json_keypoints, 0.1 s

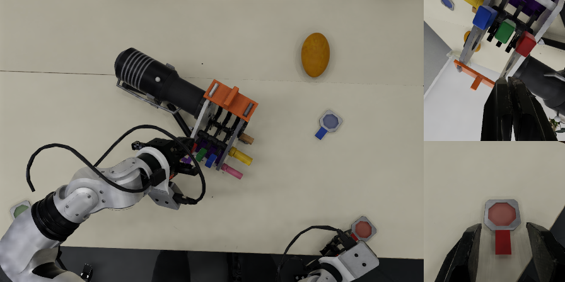R 145 -283 39, 56 -66 -50, -77 -64 0, 38. L 307 58 195, 56 -49 -66, 21 86 -46, 0. Camera 144 13 840, 25 1 -97, 3 -100 0
{"right": {"points": [78.4, -203.0, 98.7, 167.5, -263.9, 38.8, 122.8, -301.3, 38.6]}, "left": {"points": [239.6, 116.9, 274.3, 309.4, 66.3, 190.2, 305.2, 49.1, 199.4]}}

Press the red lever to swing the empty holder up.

{"right": {"points": [78.3, -203.1, 98.8, 167.7, -263.7, 38.8, 122.5, -301.5, 38.6]}, "left": {"points": [234.0, 109.9, 277.0, 311.3, 65.8, 195.9, 304.6, 47.9, 201.7]}}
